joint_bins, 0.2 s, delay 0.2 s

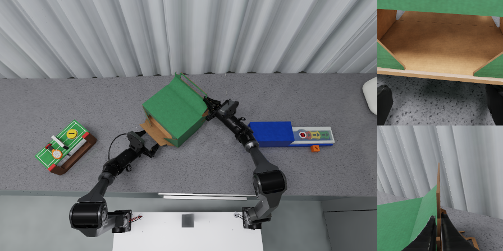R joints 11 103 -64 -48 -49 53, 486 -100 172, 73 69 0, 67 -71 -20, 2. L joints -2 86 -31 62 -41 -39, 355 160 47, 70 -59 -40, -64 -77 1, 90. Camera -1 -4 1056, 38 -1 -92, -3 -100 0

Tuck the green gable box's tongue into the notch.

128 128 128 128 128 128 0 120 131 119 123 133 127 230
